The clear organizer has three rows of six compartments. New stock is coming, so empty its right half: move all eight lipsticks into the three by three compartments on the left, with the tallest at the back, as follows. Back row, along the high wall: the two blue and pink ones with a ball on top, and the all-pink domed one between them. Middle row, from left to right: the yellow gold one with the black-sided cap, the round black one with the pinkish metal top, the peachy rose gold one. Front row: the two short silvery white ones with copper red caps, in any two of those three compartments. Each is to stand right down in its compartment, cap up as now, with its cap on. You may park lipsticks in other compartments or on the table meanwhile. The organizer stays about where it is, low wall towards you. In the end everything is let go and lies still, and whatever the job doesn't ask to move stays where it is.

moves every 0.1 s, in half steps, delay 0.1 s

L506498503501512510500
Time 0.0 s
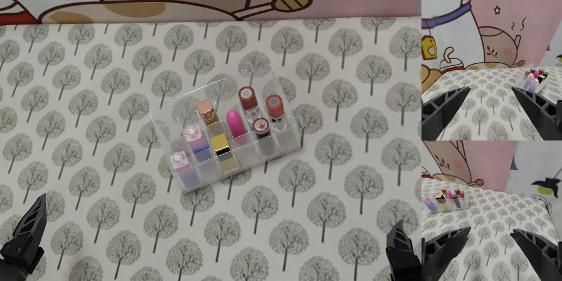C561 R529647298491558581599498512080e504635178 L407646316529525593596498471079e369623178

L515496504501524522500
L515492508501526528493
L517488510503526526493
L519488510503528524492
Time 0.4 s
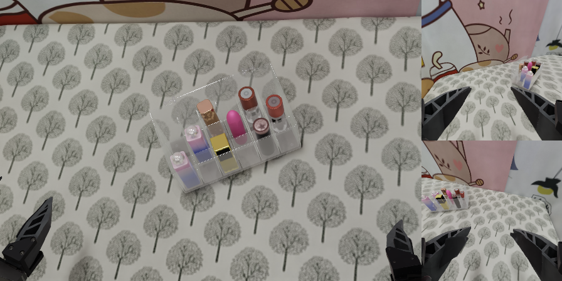C561 R529647298491558581599498512080e504635178 L410646316539530587589512456074e361623184

L519488510503528526495
L521486512503528526494
L524486513503528526495
L524486515503528526494
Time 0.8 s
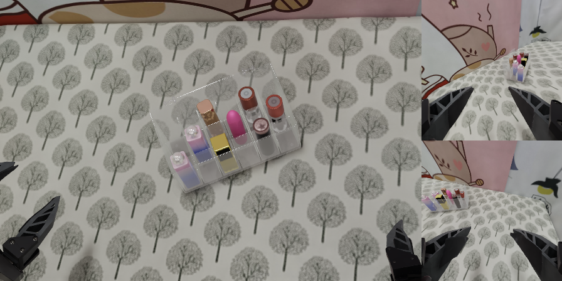C561 R529647298491558581599498512080e504635178 L414645318550538578575527439066e350622194

L526488513503528526500
L528490513503528526494
L530490513503528526495
L530490515503528526494
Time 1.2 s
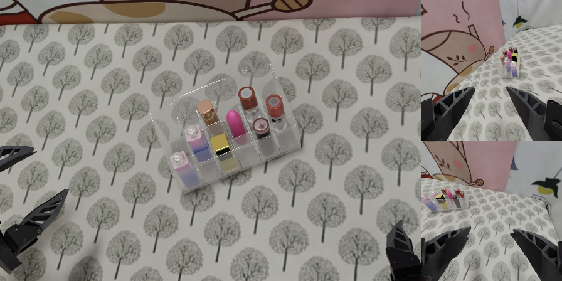C561 R529647298491558581599498512080e504635178 L420643320557547567554540426059e340620209

L530490515503528526500
L530492515503528526494
L532492514503526526495
L532492516503526526494
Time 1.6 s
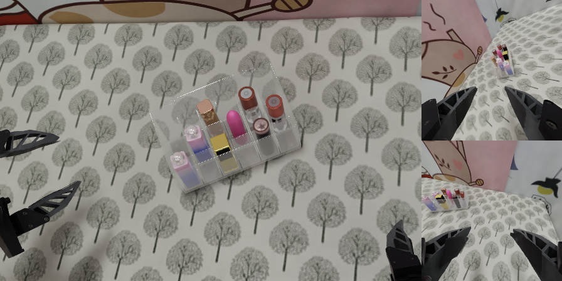C561 R529647298491558581599498512080e504635178 L426642322560557556530549418052e335616227

L532492516503528526500
L530494519503528526494
L532496516501528524495
L532496516503526524494
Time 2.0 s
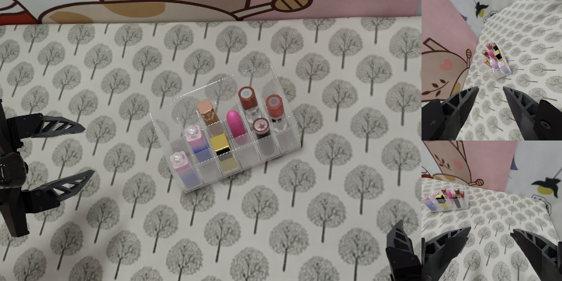C561 R529647298491558581599498512080e504635178 L432642325558568544503553415045e336613244

L532496516503526522500
L534498514501526522494
L532500516503526524495
L534500516503528526494
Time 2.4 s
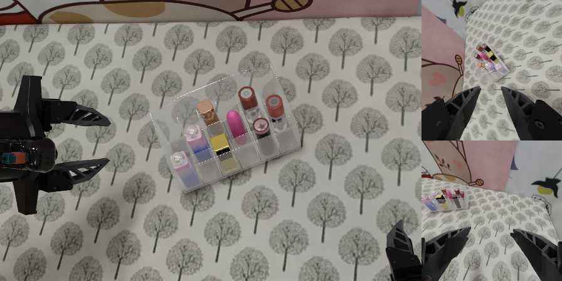C561 R529647298491558581599498512080e504635178 L438642327553578534478551417037e343611259

L532502516501528526500
L532502516503528524500
L530504515503526524500
L530506513501526526500e543458561
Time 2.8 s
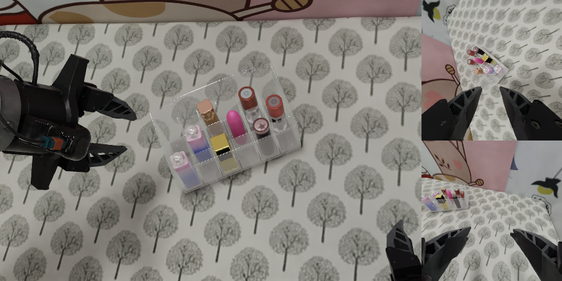C561 R529647298491558581599498512080e504635178 L444643330545585526455547424033e351608270

L530506515501528526500e543448559
L524506515503528528500
L524506513501526526500
L523506511501526526500
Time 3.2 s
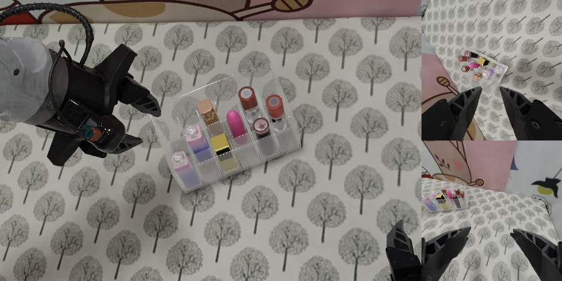C561 R529647298491558581599498512080e504635178 L450645332531593518430535437033e362600283

L524508513503528526500e551444540
L521508512503528526500e549436539
L512504515503524526500
L509502509500514516500
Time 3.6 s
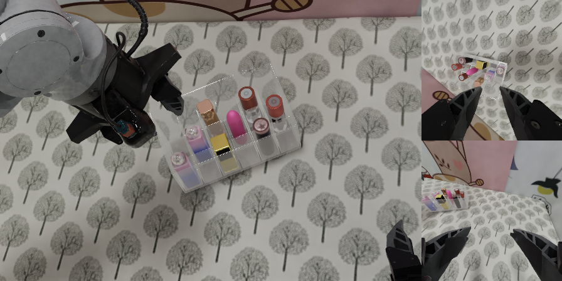C561 R529647298491558581599498512080e504635178 L455647334517598514414522454033e373591290

L509504507502512514500
L509506505502518516500e534454516
L513504505500518516500e536444516
L504500514503518522500
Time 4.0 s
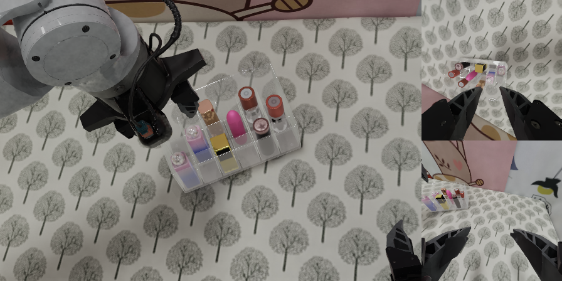C561 R529647298491558581599498512080e504635178 L457648335508599512407512464033e381585293

L509502509503522522500
L509502505502516516500
L502500504501506508500e519470504
Le504474504
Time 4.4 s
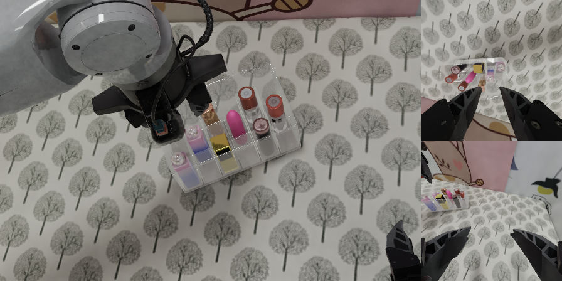C561 R529647298491558581599498512080e504635178 L459648336498599512403501476033e388580295

L495498507
hold
hold
hold
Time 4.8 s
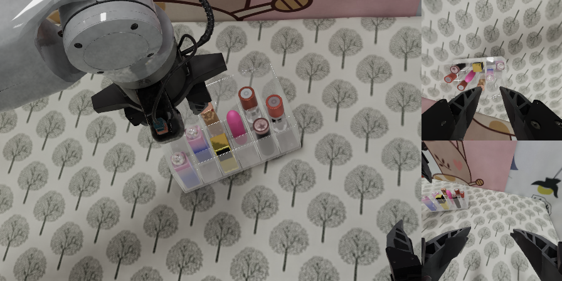C561 R529647298491558581599498512080e504635178 L459648336497599513403500476033e389578295

hold
L504516502500508500500
L507532505502516500500
L502542502500510500500
L500542498e508488501
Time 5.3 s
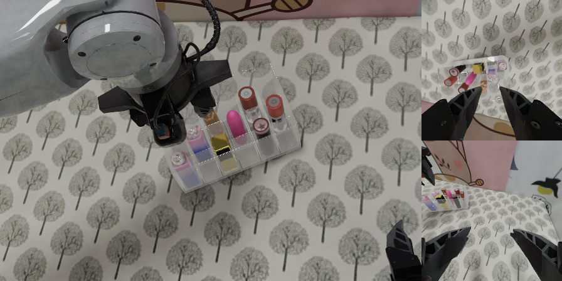C561 R529647298491558581599498512080e504635178 L460652337498599514402501482033e389578295

L498546498e510484501
L491544507
L494530503
L498516498
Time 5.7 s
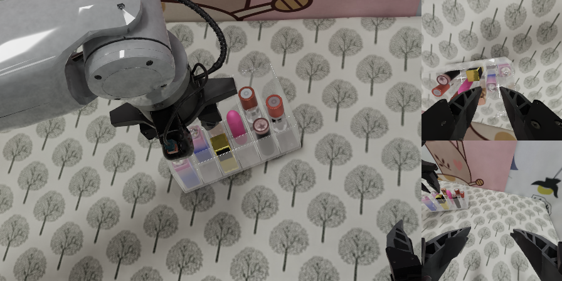C561 R529647298491558581599498512080e504635178 L460660337498599514401501483033e391578295

L500504500500500500479
L500502500500500502479e504488502
L500502500500500500489e504488502
L500502500502502500493
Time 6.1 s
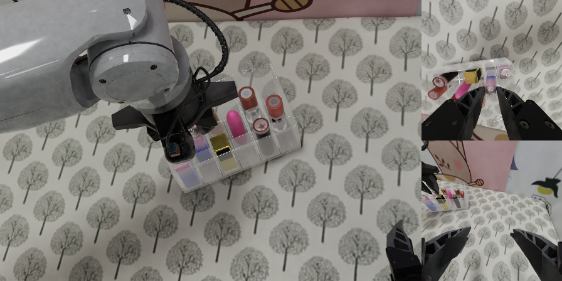C561 R529647298491558581599498512080e504635178 L460661337498599514402500483020e391578295

L500502500500500500493
L498502500500500500493
L500480500500500500480
L500460500
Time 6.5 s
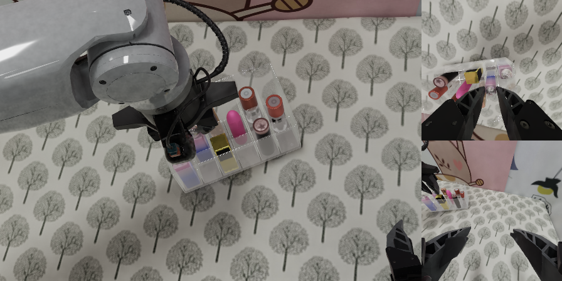C561 R529647298491558581599498512080e504635178 L460661337498599514401500483020e391577295

L501426506
L502404504
L505394505e498426496
L505396505e499420494
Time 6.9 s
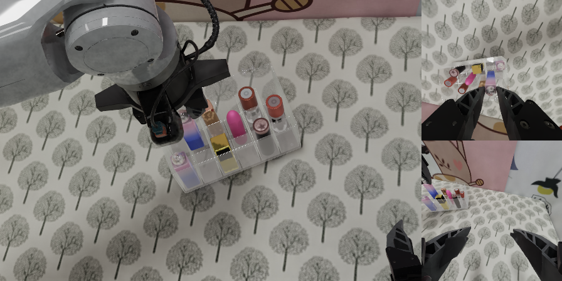C561 R529647298491558581599498512080e504635178 L460647336498599512402500483020e390570295

L488422516504492502490
L479452512502484502490
L460484519502480500490
L453500526502480498490e475470493
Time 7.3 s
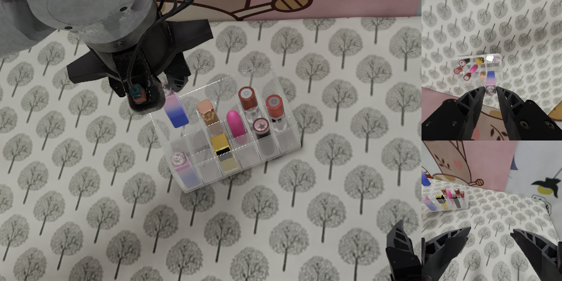C561 R529647298491558581599498512080e504635178 L457635338496599513403500475020e389560294

L464504518500488500490e487464493
L481514512502496504490
L496526504
L500528500
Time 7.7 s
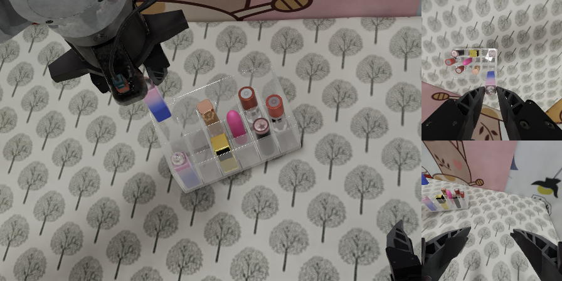C561 R529647298491558581599498512080e504635178 L451637341496599513405500468020e386557294

L500524500e508490499
L502520500e510486497
L496512504
L498510502
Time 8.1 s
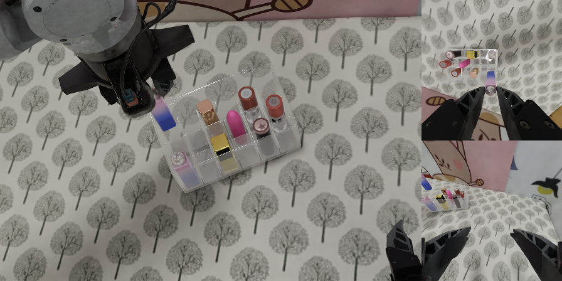C561 R529647298491558581599498512080e504635178 L451642341496599513405500469020e388557294

L500512502
L500516500
L500514500
L502508500e506490497
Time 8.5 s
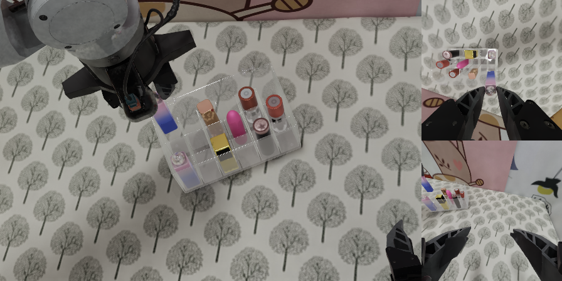C561 R529647298491558581599498512080e504635178 L451645341496599513405500468020e388558294

Le506486497
L498496504
L500496504
L500496502
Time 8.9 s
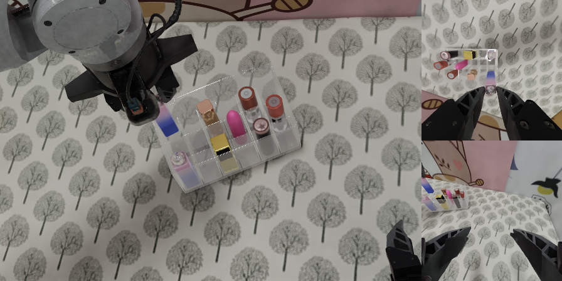C561 R529647298491558581599498512080e504635178 L451646341495599513405500468020e389557294

L502496502
hold
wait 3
L496500500500504500490
L490500503500510498490
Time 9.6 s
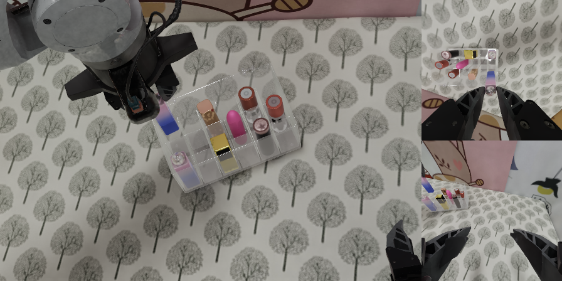C561 R529647298491558581599498512080e504635178 L451645341496599513405500469020e389557294

L490504503502506500490
L494508503
L500518500
L498526502
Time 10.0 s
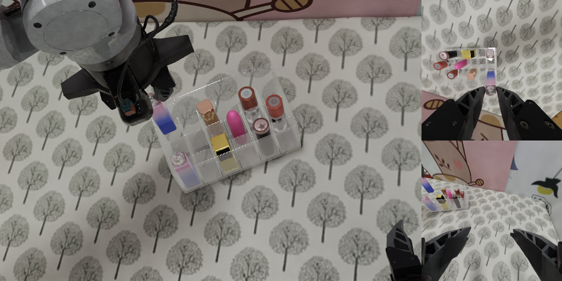C561 R529647298491558581599498512080e504635178 L450646341497599514404501472020e388557294

L500534500496500504490
L502534500497500508490
L504532498497500508490
L500518498499500506490
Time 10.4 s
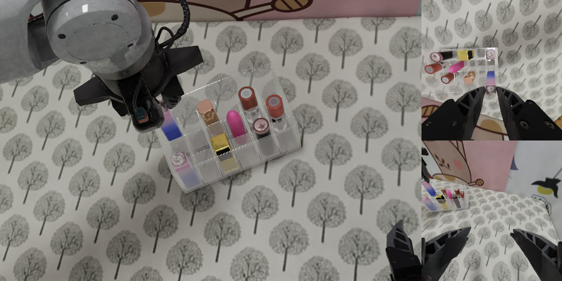C561 R529647298491558581599498512080e504635178 L451652342494599513404497473020e391560294

L498516500498500504490
L500516502498500504490
L500518500497500506490e524504499
L500518500497500506490e526502499
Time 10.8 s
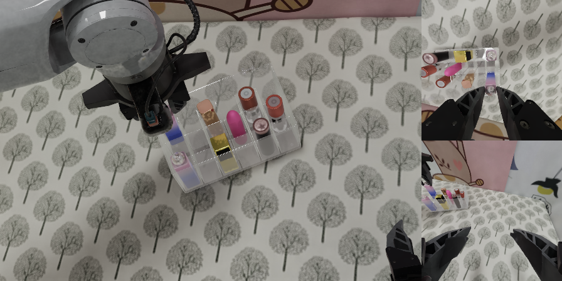C561 R529647298491558581599498512080e504635178 L451655342491599512404495473020e394562295

L498516502501498506490
L498514502500498504490
L500510498
L498506498
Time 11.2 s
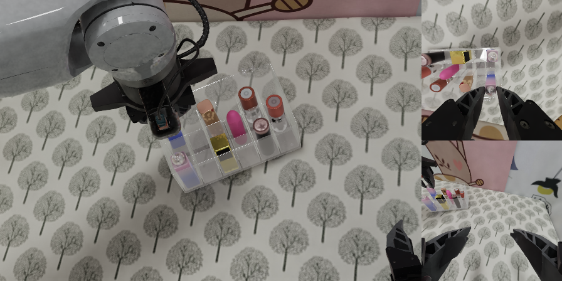C561 R529647298491558581599498512080e504635178 L452658342487599511404491472020e399563294

L498504498
hold
hold
hold
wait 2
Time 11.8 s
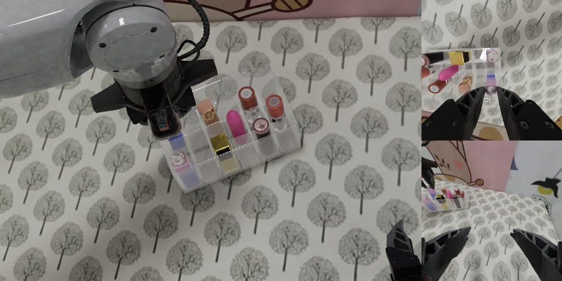C561 R529647298491558581599498512080e504635178 L451658342487599511404491472020e399563294

hold
L502498500500500500514
L502498502500500500505
L504486502500500500512
L502476500500500500506
L504476500500500500505
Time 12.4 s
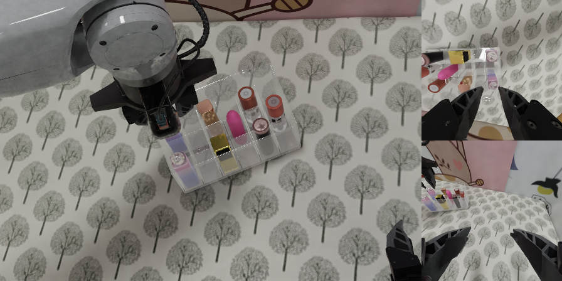C561 R529647298491558581599498512080e504635178 L451657342486599511405490472030e399563294

L502482500
L513480505501492494500
L525476507505484487500
L532484512505486487500e512488497
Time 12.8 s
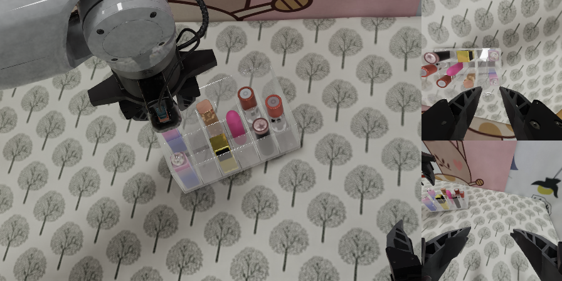C561 R529647298491558581599498512080e504635178 L453653342488599511406492468033e399561294

L533494510503492492500e526496497
L528498513504494498500
L523500509502494496500
L521502506500494496500
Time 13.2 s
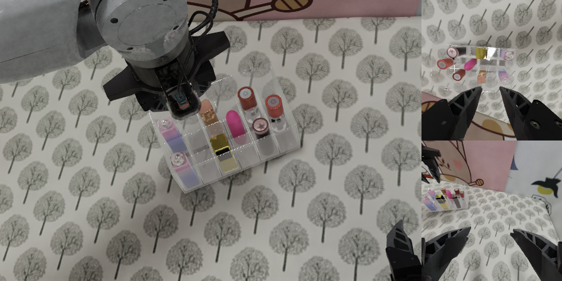C561 R529647298491558581599498512080e504635178 L459652344492599513407498462033e402560293

L519500504
L518500502500498498500
L516500502502496498500
L516500502
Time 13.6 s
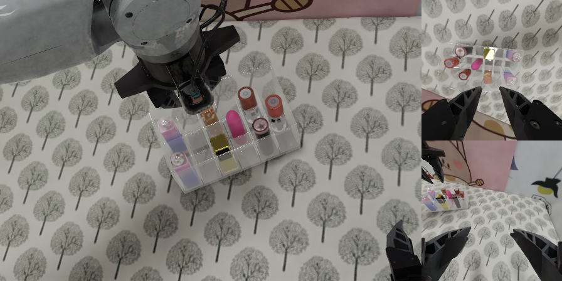C561 R529647298491558581599498512080e504635178 L462652346493599513409499459033e405562293

L514500500500498496500
L508500499
hold
hold
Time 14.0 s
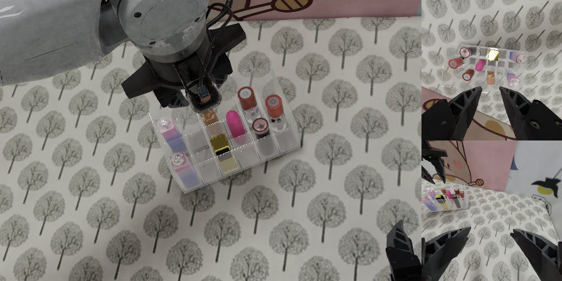C561 R529647298491558581599498512080e504635178 L464652346494599513409500458033e407563293

hold
L500516500
L500532500
L496540500
L498538500
L500526498
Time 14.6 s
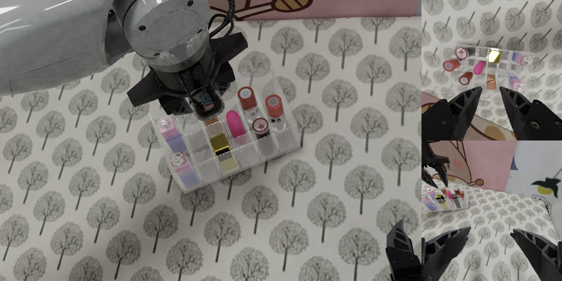C561 R529647298491558581599498512080e504635178 L464657346495599513409501458033e407565293

L500514498
L500504500500498500481
L500502502500498500481
L500500500500500500490
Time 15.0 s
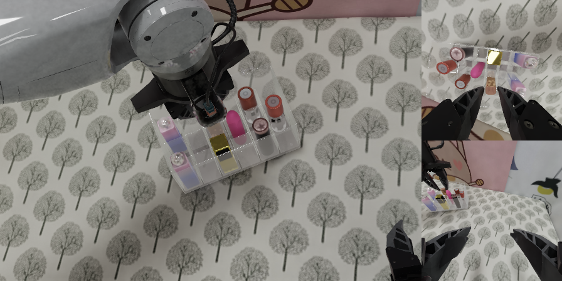C561 R529647298491558581599498512080e504635178 L463661346495599513410501457024e407567293

L500500500500502502492
L500500498500502502492
L500500500500500500492
L500480502500500500477
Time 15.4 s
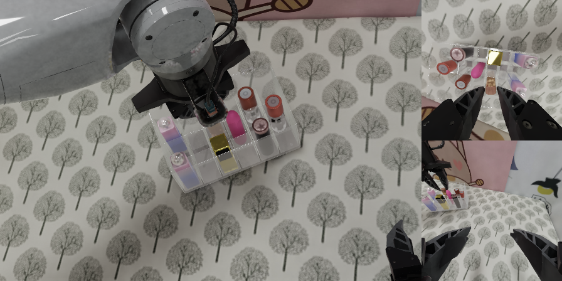C561 R529647298491558581599498512080e504635178 L464661346495599513409501458023e408567293

L502458502
L504424504
L502406504
L503396506
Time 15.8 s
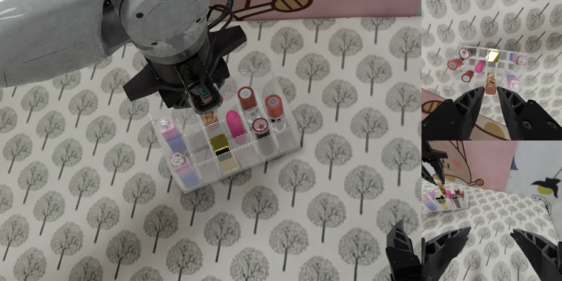C561 R529647298491558581599498512080e504635178 L464651346494599512409500458023e407562293

L502396504
L505424495502506500490
L508452485502512500490
L510496469500516500490
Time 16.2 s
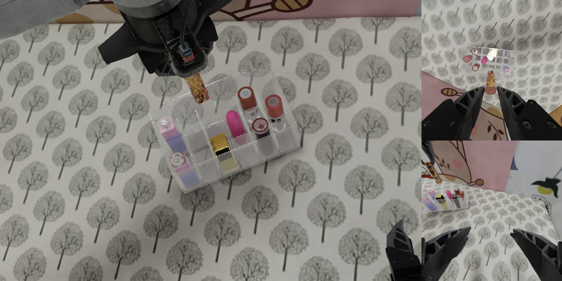C561 R529647298491558581599498512080e504635178 L464634345494599513408500460023e404554292

L512522464500514498490
L508530467500510500490
L502530484e504496498
L500530496e510500499
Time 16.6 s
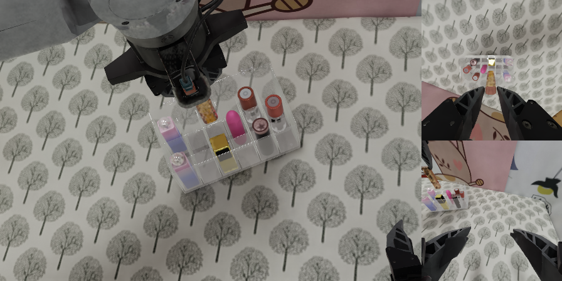C561 R529647298491558581599498512080e504635178 L466638339496599513405501468023e403552292

L496522502
L500518500
L502518500
L500516500
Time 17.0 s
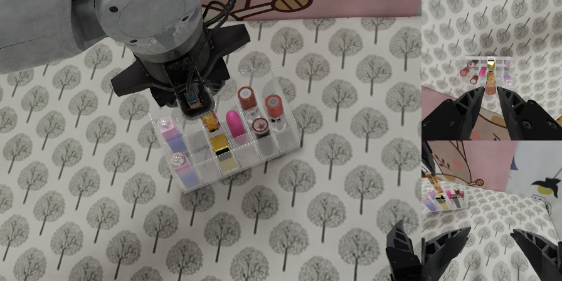C561 R529647298491558581599498512080e504635178 L466642338496599513405500468023e404553292

L500514502
L500516502
L500516500
L500510500
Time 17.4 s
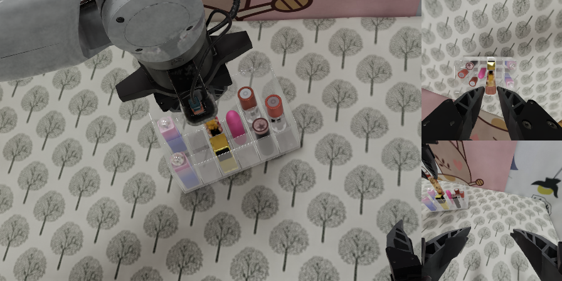C561 R529647298491558581599498512080e504635178 L466645339496599513405500468023e404555292

hold
hold
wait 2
L500506502502500502490
L498512502506500503490
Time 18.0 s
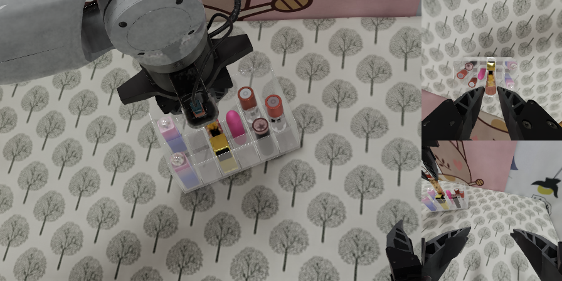C561 R529647298491558581599498512080e504635178 L466646339496599514405500468023e404555292

L498520502
L498526502
L498534502
L500536498
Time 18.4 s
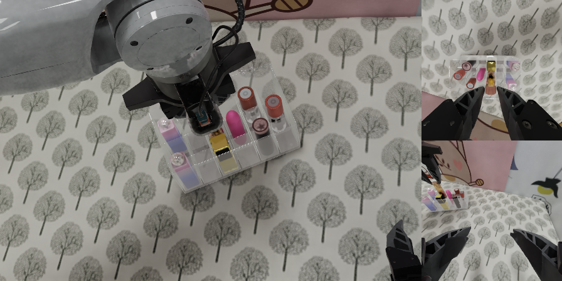C561 R529647298491558581599498512080e504635178 L466651339495599516405500468023e405557292

L500532496
L500524498
L500518500
L500516500
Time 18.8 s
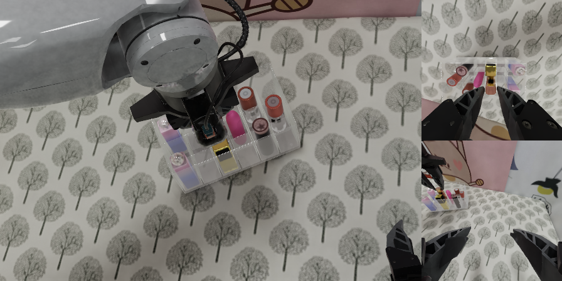C561 R529647298491558581599498512080e504635178 L466656339495599516405500468023e406560293

L500514500
L498514498
L498514498
L498514498
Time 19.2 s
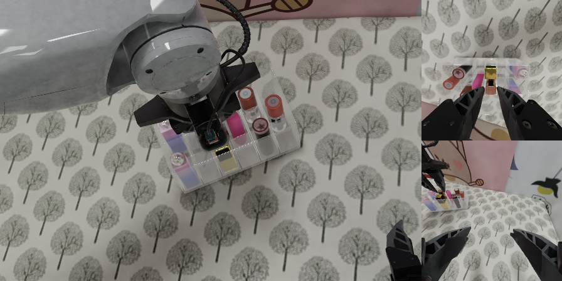C561 R529647298491558581599498512080e504635178 L466659339495599516405500468023e407562293

L500508498
hold
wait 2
L500498500500500500514
L500498500500500500505
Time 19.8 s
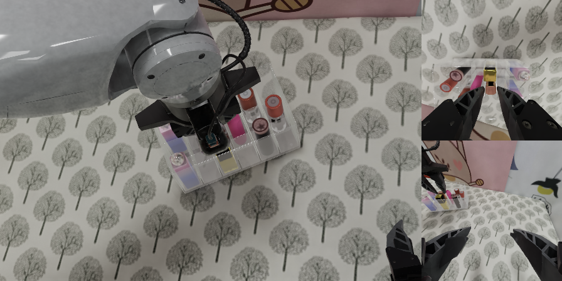C561 R529647298491558581599498512080e504635178 L466661339494599516405500468023e407562293

L500486500500500500505
L500476500
L500466500
L500462500
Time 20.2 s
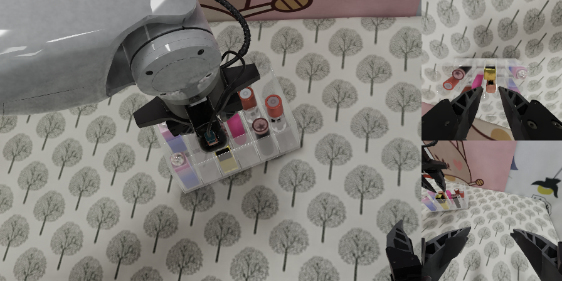C561 R529647298491558581599498512080e504635178 L466658339494599516405500468029e407561293

L509466505500516498500
L517472508498530498500
L513482509500534500500
L511490507500534500500
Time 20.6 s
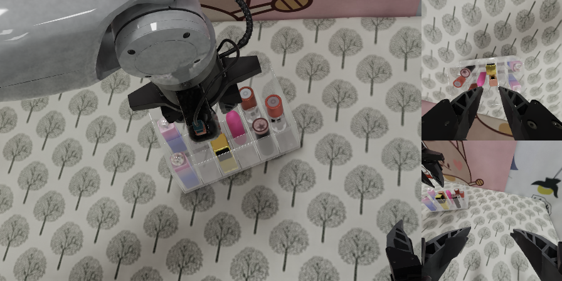C561 R529647298491558581599498512080e504635178 L468653339497599516402500482029e406558292

L508498503498534500500
L507498505500534500500
L504498504500534500500
L504498504500534500500e488508503
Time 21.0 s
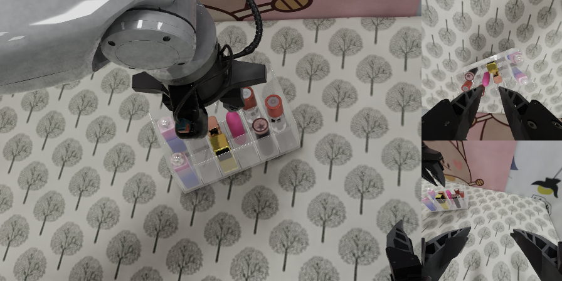C561 R529647298491558581599498512080e504635178 L470652340501599516400500509029e406558292

L503498506500532500500e488510503
L510502499496532498500
L508500503498534500500
L506500503500534500500
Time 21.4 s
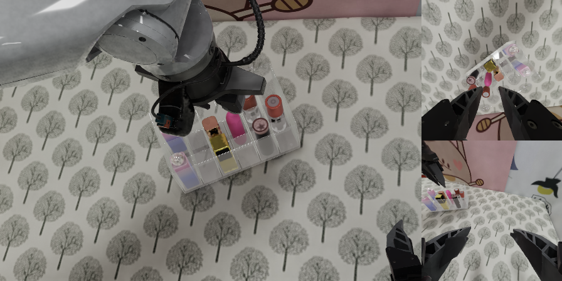C561 R529647298491558581599498512080e504635178 L471652340504599514405499531029e404559293

L506500501498534500500
L506502501498532500500
L506500503498532498500
L508502501498534498500
